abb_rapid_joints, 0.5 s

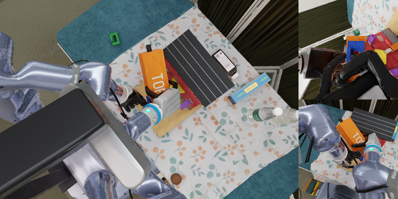R joints 119 -54 26 -114 75 70 -15, 380 39 328, 20 88 -44, 91 -33 -25, 76, tips -36 50 130, -36 141 138, -33 84 80, -50 84 71, -68 90 65. L joints -146 -41 25 -104 15 -47 -134, 307 -1 313, 68 -68 -30, 5 44 -89, 8, tips 46 75 126, 49 109 132, 39 83 80, 54 85 69, 70 91 59. Camera 247 -77 1108, 10 12 -99, 78 -62 0
T_ROB_R: MoveAbsJ [119.0,-53.8,26.0,-113.5,74.8,69.6,-15.3], vmax, fine, tool0;
T_ROB_R: g_MoveTo 75.7;
T_ROB_R: Set_thumb [-35.5,49.6,130.3];
T_ROB_R: Set_index [-36.4,141.1,138.1];
T_ROB_R: Set_middle [-33.2,84.0,79.6];
T_ROB_R: Set_ring [-49.8,84.2,71.3];
T_ROB_R: Set_little [-67.7,89.8,64.7];
T_ROB_L: MoveAbsJ [-145.5,-40.8,24.8,-104.3,14.5,-46.8,-134.2], vmax, fine, tool0;
T_ROB_L: g_MoveTo 8.2;
T_ROB_L: Set_thumb [45.6,75.0,126.2];
T_ROB_L: Set_index [49.1,108.8,131.9];
T_ROB_L: Set_middle [39.4,83.3,79.8];
T_ROB_L: Set_ring [54.0,84.8,68.6];
T_ROB_L: Set_little [70.0,91.3,59.0];

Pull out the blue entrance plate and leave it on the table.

T_ROB_R: MoveAbsJ [118.9,-53.8,26.1,-113.5,74.8,69.6,-15.4], vmax, fine, tool0;
T_ROB_R: g_MoveTo 30.0;
T_ROB_R: Set_thumb [-35.5,49.3,130.3];
T_ROB_R: Set_index [-36.4,140.9,138.1];
T_ROB_L: MoveAbsJ [-146.3,-39.5,25.1,-105.9,14.8,-46.6,-134.9], vmax, fine, tool0;
T_ROB_L: g_MoveTo 0.0;
